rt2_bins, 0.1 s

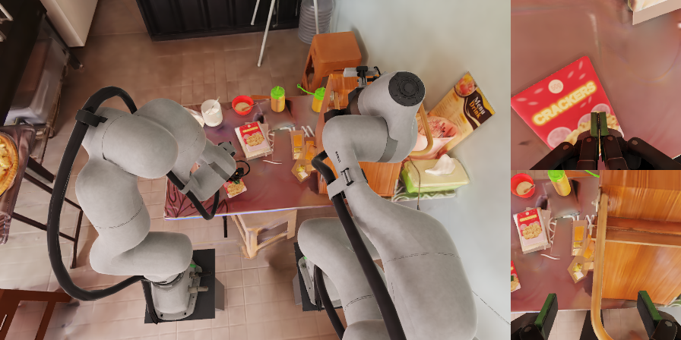R 344 -325 410, 49 1 -87, 1 -100 0, 85. L 357 37 17, 4 -33 -94, -2 -94 33, 0. Camera -182 -32 1103, 47 -1 -88, -7 -100 -2

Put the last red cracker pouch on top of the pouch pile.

0 128 128 128 128 128 128 0 129 138 129 128 128 128 255
